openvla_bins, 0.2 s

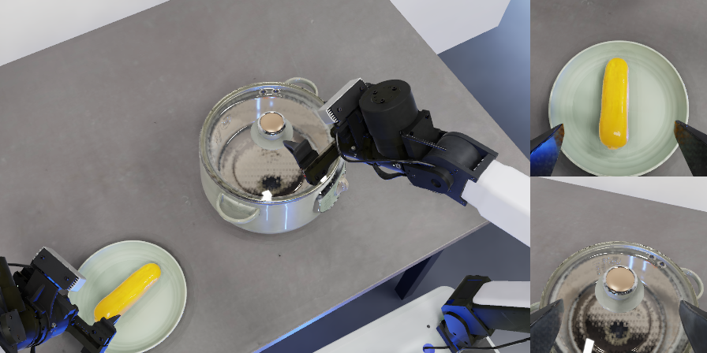R 65 -74 876, -62 -24 75, 68 -64 35, 88. L -253 181 881, 33 -3 94, 78 58 -26, 87. Camera 995, 0 -48 -88

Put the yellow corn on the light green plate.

128 128 128 127 128 128 255 128 128 128 128 128 128 254
